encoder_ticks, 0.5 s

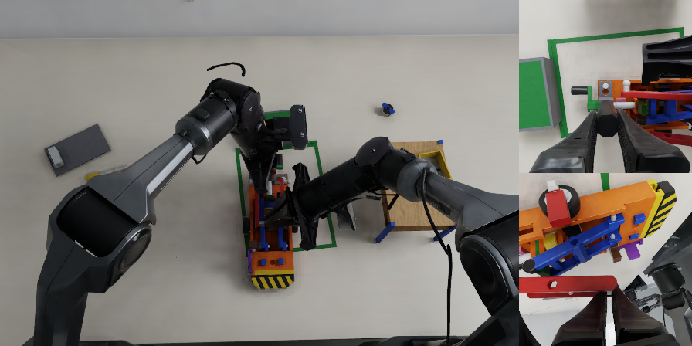R joints 22 106 -54 63 57 76, 240 -28 105, -18 72 -67, -96 1 27, 6. L joints -36 128 -104 -16 65 58, 354 -24 100, 0 -26 -97, -100 -2 0, 22. Camera 3 3 850, 41 -1 -91, -2 -100 0
2298,3257,1431,2763,2692,2912,6,1641,3506,870,1865,2786,2711,22

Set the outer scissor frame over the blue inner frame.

2293,3267,1427,2754,2702,2906,0,1641,3506,870,1865,2786,2711,0
